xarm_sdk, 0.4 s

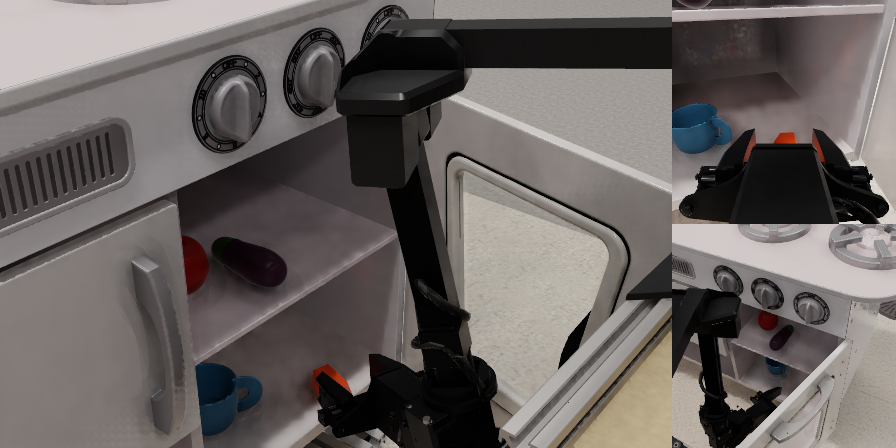R 312 22 50, 93 -32 -17, -33 -95 -2, 46. Camera -29 448 510, 56 -66 -49, -76 -65 0
arm.set_servo_cartesian([312.4, 21.6, 50.5, -173.7, -80.1, -25.2])
arm.set_gripper_position(705)

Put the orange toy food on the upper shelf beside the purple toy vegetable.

arm.set_servo_cartesian([330.1, 11.0, 29.4, -175.0, -79.9, -24.8])
arm.set_gripper_position(728)
